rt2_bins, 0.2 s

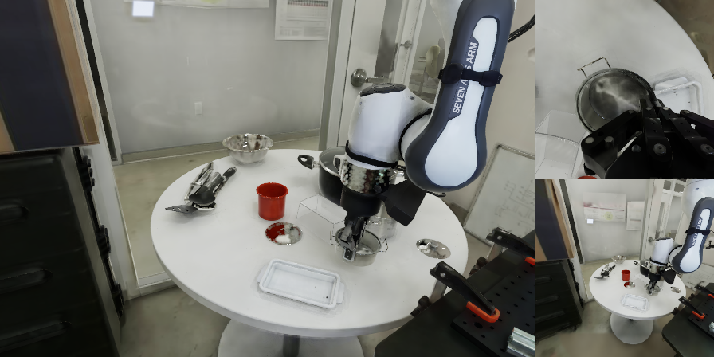R 372 110 80, 1 2 -100, -37 93 1, 4. Camera 38 552 519, 74 -50 -45, -56 -83 2

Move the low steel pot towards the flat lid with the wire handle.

0 154 166 128 128 128 128 253
